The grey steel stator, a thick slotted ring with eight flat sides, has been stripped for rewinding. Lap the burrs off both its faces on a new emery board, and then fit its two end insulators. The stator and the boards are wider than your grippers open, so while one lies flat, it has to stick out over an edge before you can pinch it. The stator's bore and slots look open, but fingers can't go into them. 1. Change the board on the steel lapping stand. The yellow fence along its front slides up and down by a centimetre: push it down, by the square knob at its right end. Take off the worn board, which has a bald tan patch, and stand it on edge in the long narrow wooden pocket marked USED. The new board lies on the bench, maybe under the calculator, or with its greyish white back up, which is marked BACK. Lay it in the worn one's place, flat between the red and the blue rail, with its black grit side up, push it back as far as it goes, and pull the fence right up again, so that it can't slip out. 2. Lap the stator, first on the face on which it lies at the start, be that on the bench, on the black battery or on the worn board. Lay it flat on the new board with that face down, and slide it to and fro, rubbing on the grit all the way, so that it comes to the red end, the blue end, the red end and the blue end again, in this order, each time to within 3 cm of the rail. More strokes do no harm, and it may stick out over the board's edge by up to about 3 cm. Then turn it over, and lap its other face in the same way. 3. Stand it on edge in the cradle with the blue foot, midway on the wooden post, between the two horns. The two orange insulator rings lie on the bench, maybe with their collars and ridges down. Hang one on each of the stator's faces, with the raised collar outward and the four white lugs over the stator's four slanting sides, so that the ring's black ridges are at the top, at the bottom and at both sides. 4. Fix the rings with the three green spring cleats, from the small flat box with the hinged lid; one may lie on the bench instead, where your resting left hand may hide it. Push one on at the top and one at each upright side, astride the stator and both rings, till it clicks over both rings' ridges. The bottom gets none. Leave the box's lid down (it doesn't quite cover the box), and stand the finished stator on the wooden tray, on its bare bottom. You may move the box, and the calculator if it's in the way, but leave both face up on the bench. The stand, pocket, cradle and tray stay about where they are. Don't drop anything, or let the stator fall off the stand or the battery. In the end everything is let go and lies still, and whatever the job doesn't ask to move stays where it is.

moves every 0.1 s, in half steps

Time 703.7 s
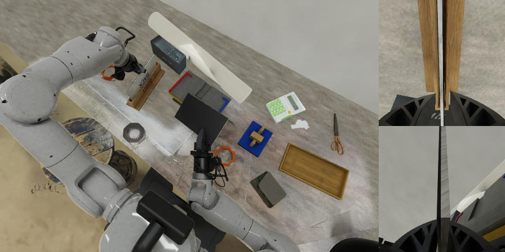C570 R507700321503484599552585512005e571702211 L440700390516594530411500546024e404604303

R437524535484496556496e435562529
R443522530483498554496e434554524
R447518525485500550496e436548519
R454514521488500544496e441540515
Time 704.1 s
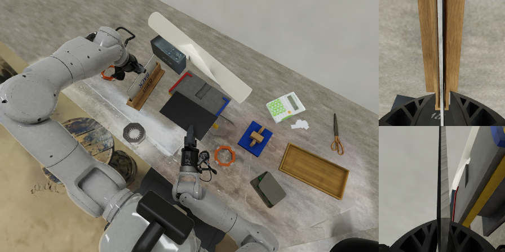C570 R496705326505498600517599501005e558713215 L440700390516594530411500546024e404604303

R461512516489500538496e447532511
R471508514489502531496e457524507
R478506510493502522496e466518506
R487504506497502514496e481510503
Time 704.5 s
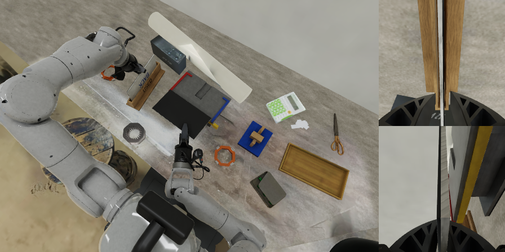C570 R490707329505505600497600495005e550717217 L440700390516594530411500546024e404604303

R495502503e492504503
hold
hold
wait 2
R501504502
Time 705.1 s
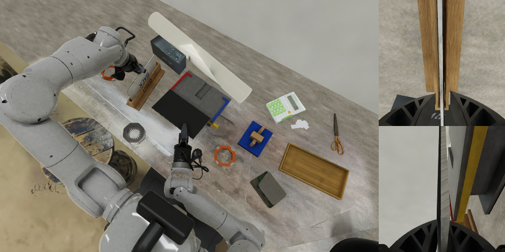C570 R490707329506506600495600495005e550718217 L440700390516594530411500546024e404604303

R501508502
R503514501e477518469
R503516501e470522462
R506518501
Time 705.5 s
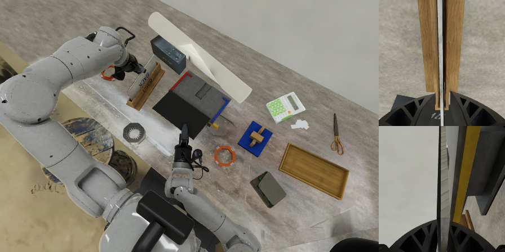C570 R490710329506506600496600495005e546720213 L440700390516594530411500546024e404604303

R504514502
R501514502e471516471
R500516500e462518465
R503516501
